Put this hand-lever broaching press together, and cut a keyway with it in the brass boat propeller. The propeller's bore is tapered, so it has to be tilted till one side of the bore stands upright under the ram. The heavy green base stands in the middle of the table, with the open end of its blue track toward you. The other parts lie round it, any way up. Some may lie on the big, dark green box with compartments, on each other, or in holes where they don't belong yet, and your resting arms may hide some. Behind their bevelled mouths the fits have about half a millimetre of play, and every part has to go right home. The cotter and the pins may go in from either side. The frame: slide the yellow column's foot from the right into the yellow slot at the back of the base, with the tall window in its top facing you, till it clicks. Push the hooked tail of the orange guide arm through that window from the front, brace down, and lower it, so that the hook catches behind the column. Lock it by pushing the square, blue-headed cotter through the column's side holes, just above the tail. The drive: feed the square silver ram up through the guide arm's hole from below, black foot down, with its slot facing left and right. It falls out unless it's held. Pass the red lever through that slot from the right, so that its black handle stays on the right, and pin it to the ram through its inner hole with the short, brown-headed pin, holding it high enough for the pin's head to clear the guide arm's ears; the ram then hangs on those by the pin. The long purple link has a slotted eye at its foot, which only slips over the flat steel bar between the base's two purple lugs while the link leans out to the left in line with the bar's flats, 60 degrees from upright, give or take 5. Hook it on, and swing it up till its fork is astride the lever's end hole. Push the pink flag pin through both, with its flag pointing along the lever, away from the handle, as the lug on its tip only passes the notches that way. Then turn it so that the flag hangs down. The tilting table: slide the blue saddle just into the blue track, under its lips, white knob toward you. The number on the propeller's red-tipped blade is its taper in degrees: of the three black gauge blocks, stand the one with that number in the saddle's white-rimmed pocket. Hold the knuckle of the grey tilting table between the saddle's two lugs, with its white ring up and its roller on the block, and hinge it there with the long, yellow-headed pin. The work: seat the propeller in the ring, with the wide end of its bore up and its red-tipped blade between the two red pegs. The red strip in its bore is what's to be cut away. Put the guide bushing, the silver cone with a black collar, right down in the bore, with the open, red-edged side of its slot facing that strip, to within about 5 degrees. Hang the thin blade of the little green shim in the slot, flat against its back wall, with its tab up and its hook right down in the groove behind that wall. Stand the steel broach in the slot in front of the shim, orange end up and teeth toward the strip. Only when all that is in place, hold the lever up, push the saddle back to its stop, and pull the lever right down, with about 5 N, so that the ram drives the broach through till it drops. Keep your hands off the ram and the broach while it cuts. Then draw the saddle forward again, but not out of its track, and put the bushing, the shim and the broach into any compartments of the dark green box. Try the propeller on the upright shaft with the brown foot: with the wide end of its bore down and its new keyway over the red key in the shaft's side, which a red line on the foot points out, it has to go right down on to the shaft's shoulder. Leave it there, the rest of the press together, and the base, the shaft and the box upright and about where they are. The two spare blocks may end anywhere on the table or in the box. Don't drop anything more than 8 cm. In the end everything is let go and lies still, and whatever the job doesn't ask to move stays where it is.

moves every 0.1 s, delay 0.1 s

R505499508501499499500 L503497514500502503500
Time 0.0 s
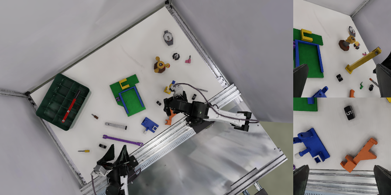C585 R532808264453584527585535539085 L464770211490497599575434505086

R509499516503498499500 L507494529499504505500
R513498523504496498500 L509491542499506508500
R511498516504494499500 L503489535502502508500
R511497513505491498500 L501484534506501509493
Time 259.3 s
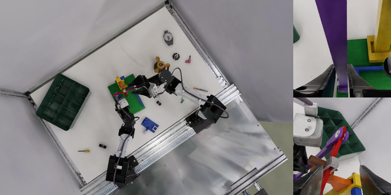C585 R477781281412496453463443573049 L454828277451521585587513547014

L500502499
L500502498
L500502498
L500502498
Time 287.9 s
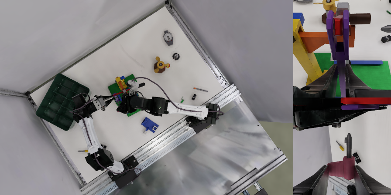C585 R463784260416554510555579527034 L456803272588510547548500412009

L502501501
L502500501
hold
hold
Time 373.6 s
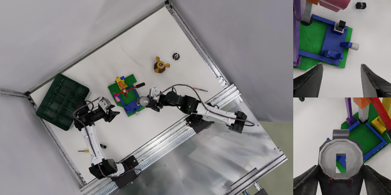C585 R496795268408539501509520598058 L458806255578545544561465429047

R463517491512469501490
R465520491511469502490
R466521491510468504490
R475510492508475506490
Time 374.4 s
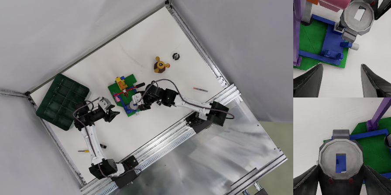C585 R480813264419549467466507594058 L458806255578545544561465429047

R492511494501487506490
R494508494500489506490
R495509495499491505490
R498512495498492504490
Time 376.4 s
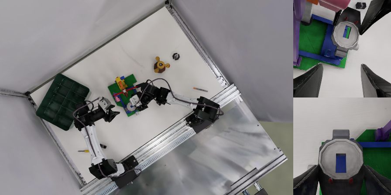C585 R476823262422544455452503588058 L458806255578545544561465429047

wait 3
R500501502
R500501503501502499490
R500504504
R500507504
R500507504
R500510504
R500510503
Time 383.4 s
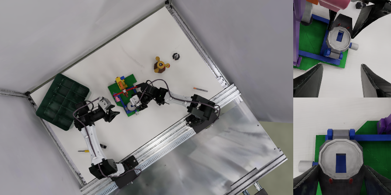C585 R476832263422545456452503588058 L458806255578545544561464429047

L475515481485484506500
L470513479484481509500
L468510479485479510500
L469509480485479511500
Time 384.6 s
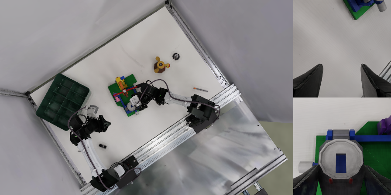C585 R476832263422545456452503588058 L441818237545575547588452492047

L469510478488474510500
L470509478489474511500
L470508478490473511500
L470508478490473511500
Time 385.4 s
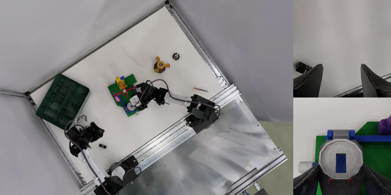C585 R476832263422545456452503588058 L430825223516590541583465544047

L470507477492471512500
L470506476493471512500
L470505475493470513500
L471505475493471513500
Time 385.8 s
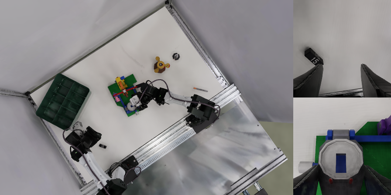C585 R476832263422545456452503588058 L425828217502594534571474566047

L471505474494470513500
L471505474494470513500
L471504473494470514500
L472504473494470514500
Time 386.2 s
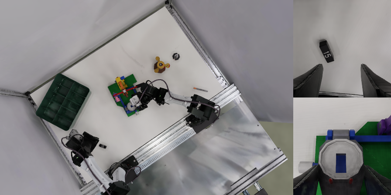C585 R476832263422545456452503588058 L420831209489596526553484583047

L473503473495470515500
L473503471495470515500
L473502471496470516500
L473501471496470516500
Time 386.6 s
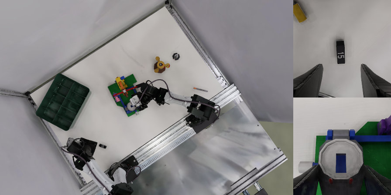C585 R476832263422545456452502588058 L417833202477596516531492595047

L473502471496470516500
L473503471496471516500
L476501478496478514500
L477504486497485512500
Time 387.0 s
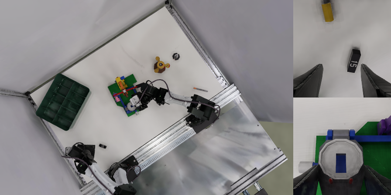C585 R476832263422545456452502588058 L413836195468594505508497600047

L478506492498490511500
L479509494498493510500
L480510494498494509500
L480508495498495508500
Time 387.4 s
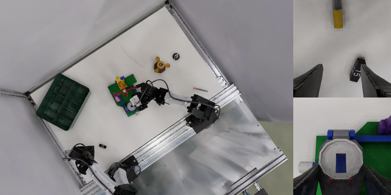C585 R476832263422545456452502588058 L411839193464593502501498600047

L480507495498495508500
L481507495498495508500
L482507495498496508500
L483506495498496507500
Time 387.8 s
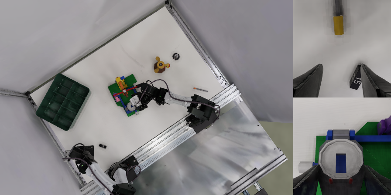C585 R476832263422545456452502588058 L409842193463593502499498600047

L483503495498496507500
L484500495498497507500
L486499495498497507500
L487499495497497506500
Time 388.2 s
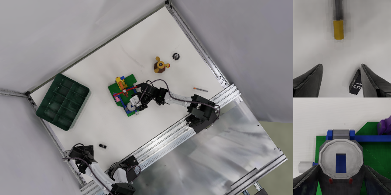C585 R476832263422545456452502588058 L408843193462593502498497600047

L488499495497497506500
L489498496497497506500
L492499497498498504500
L495499497
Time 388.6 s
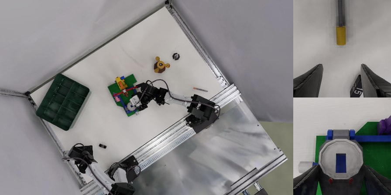C585 R476832263422545456452502588058 L406843192459591499497499600047

L498500499
hold
hold
hold
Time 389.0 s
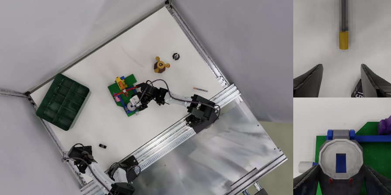C585 R476832263422545456452502588058 L405843191457590498495500600047

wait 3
L502500502501502499500
L503500503501503499500
L500510503501503499500
L497517504502503499500
L496519503501503499500
L494518503
L491513504502502502500
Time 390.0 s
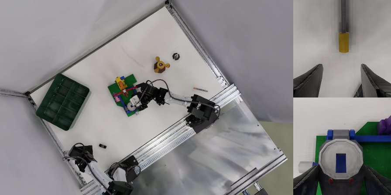C585 R476832263422545456452502588058 L405848191459591498496501600047

L491512503502501502500
L493509502
L493508502
L494507502
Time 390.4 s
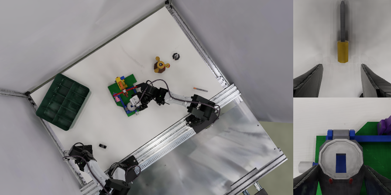C585 R476832263422545456452502588058 L403851192459591498495500600047

L494509502
L496509501501501501500
L495508501
L496505501
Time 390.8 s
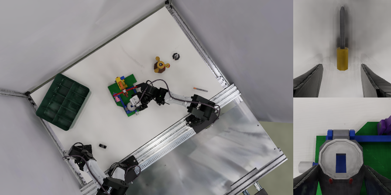C585 R476832263422545456452502588058 L402854192458591498495500600047

L497503501
L498501501
hold
hold
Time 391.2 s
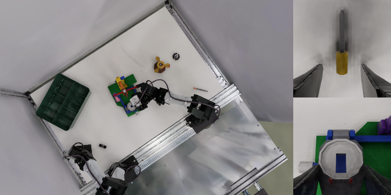C585 R476832263422545456452502588058 L401855192457590498494500600047

L500501501500502500460
L500501501500502500460
L500501501500501500463
L500500501500501500487
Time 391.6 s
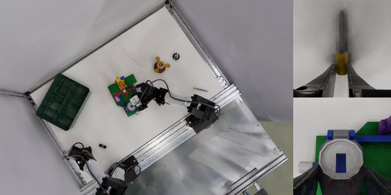C585 R476832263422545456452502588058 L401855192457590498495500600013

L500500500500501500487
L501500500500500500487
L501500500
hold
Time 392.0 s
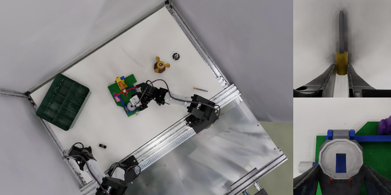C585 R476832263422545456452502588058 L401855192457590498496500600013

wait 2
L499495503501500501490
L498490507502500502490
L500479508
L501468508503501502490
L508463519505505502490
L514463529508508503490
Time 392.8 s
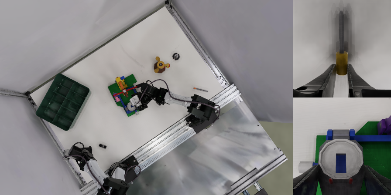C585 R476832263422545456452502588058 L402852193457590500497499600013

L515473527507508501490
L523484528508509499490
L526489528509509499490
L530491534511511500490
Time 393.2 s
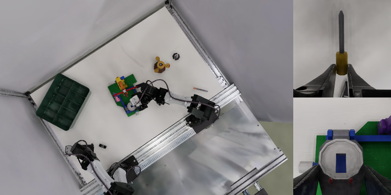C585 R476832263422545456452503588058 L407846200455589510507493599013

L537492535512514499490
L538492533512513498490
L535490532512512498490
L537489531513513498490
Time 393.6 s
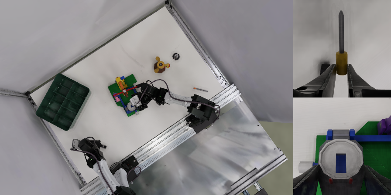C585 R476832263422545456452503588058 L418844210459588524522484596013

L539489529513513497490
L539490526513513497490
L541489525513513496490
L542489524513513495490
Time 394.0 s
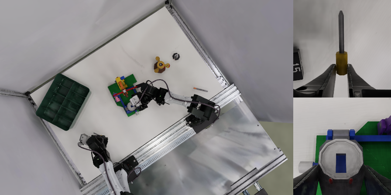C585 R476832263422545456452503588058 L431842217466586538536474590013

L541489522512513495490
L543488519512514494490
L544488516512514493490
L543488514511513493490
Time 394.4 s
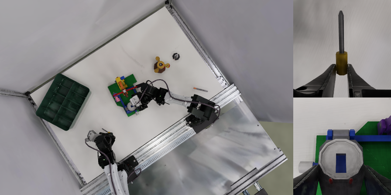C585 R476832263422545456452503588058 L444841221477583550548465581013

L545489512511514492490
L546489511511515491490
L541490509510513492490
L542493513510514490490
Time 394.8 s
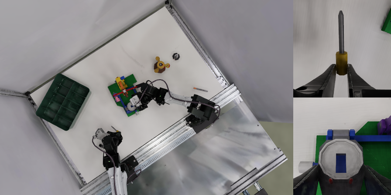C585 R476832263422545456452503588058 L457839223491580559557456569013

L543495517510515489490
L535497517508512490490
L532496522510512490490
L526492526512510491490
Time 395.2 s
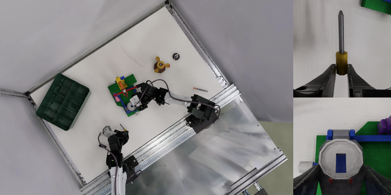C585 R476832263422545456452503588058 L468840224506577563562448559014

L525492527513511491490
L523490525512510492490
L520489523513509493490
L518488521512508494490
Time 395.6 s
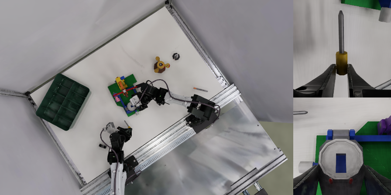C585 R476832263422545456452503588058 L474841229516573566562440550014

L516489518511508494490
L514490517510507495490
L513490516510507495490
L513491515510507495490
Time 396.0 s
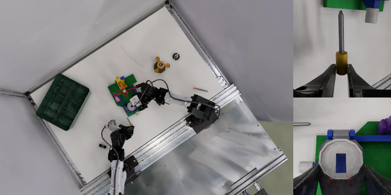C585 R476832263422545456452503588058 L477841232523568569562435543014

L513491514509507495490
L511490512508506496490
L509489510507505498490
L507489508506504498490
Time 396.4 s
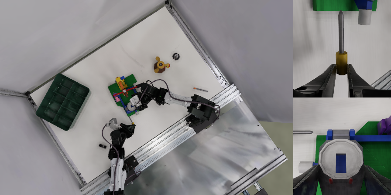C585 R476832263422545456452503588058 L479841234528565571562431539014

L506491506505503499490
L506491505505503499490
L505492505504503499490
L504493504504502499490
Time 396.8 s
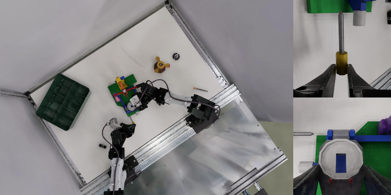C585 R476832263422545456452503588058 L480840235529563572562430536014

L503495503503502499490
L502496502
L501498501
hold
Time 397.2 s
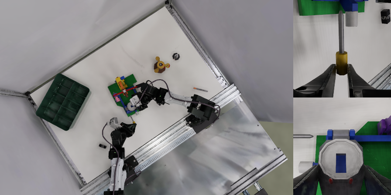C585 R476832263422545456452503588058 L481839235531561573562428533014

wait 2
L498498502500499501490
L497496504501499502490
L496494506
L494492508503499502490
L493490509503498503490
L492489511504498503490
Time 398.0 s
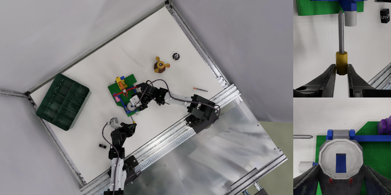C585 R476832263422545456452503588058 L481839235531560573562428532014

L492489513504498503490
L490490514504497503490
L489491514503497503490
L490494514503497503490
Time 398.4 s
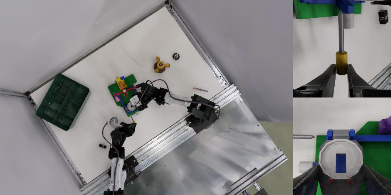C585 R476832263422545456452503588058 L481838236531560574563429531014

L490496514502497502490
L492499512502497502490
L492500510501497501490
L493498510502497501490
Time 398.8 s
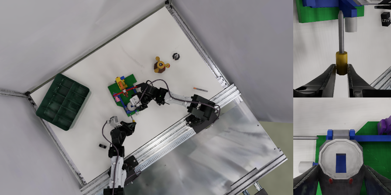C585 R476832263422545456452503588058 L480839237531560573563429532014

L493497509502497501490
L493496508502497501490
L493495507501497501490
L493496506501497501490
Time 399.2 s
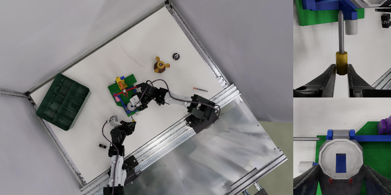C585 R476832263422545456452503588058 L480840238531560574563429532014

L494496506
L496497505
L497498503
L498499502
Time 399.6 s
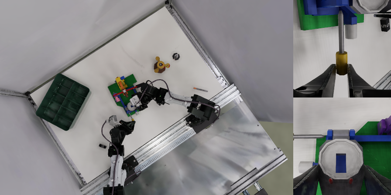C585 R476832263422545456452503588058 L479839240529560575563429532014

hold
hold
hold
hold
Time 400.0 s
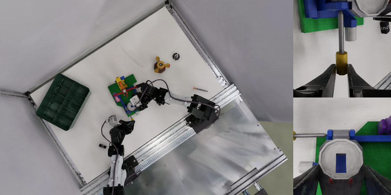C585 R476832263422545456452503588058 L479839240528559575563429532014

hold
L500500501
L498500503
L497499506
L497499508500501499490
L499498506
L499498506501502499490
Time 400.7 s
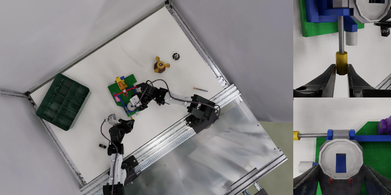C585 R476832263422545456452503588058 L478839242528560575562429534014

L500498506502503499490
L500498506502503499490
L499498507502503499490
L499498506501503500490
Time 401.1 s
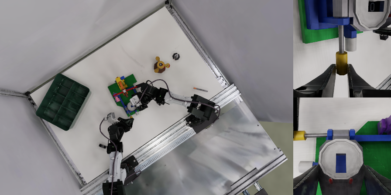C585 R476832263422545456452503588058 L477839244528560575561429534014

L500498506501503500490
L499498506501503500490
L499498506501503500490
L500498506502503500490
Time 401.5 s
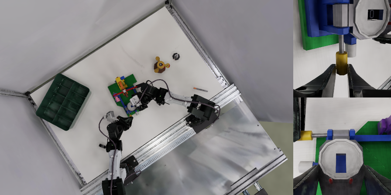C585 R476832263422545456452503588058 L475839246528560575561429534014

L500498506502503500490
L499498506502503500490
L499498506502503500490
L499498507502503500490
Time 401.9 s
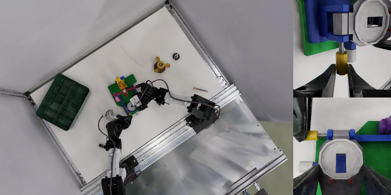C585 R476832263422545456452503588058 L474839248529560575561429534014

L498497508502503500490
L499498507502503500490
L498498507
L499498507502502501490
